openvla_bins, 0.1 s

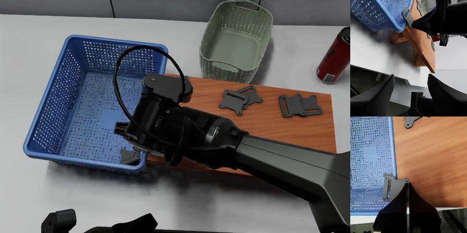R -27 43 613, -1 16 99, 98 20 -3, 0. L -55 177 524, 64 -33 69, 50 -50 -71, 58. Camera 691, 0 -48 -88

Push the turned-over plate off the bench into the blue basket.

123 125 129 131 124 123 0 128 128 129 122 131 121 149
